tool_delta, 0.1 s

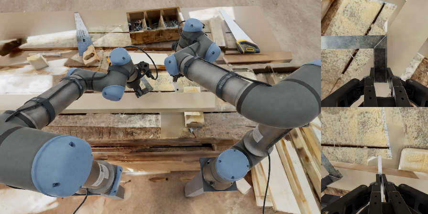R 87 822 617, -17 97 -14, 98 18 5, 6. L -101 848 549, 16 98 11, 54 1 -84, 27. Camera 989, 1 88 48, 100 -1 0

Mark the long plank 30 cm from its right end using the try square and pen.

R564515494488524503494 L507446502507499461482
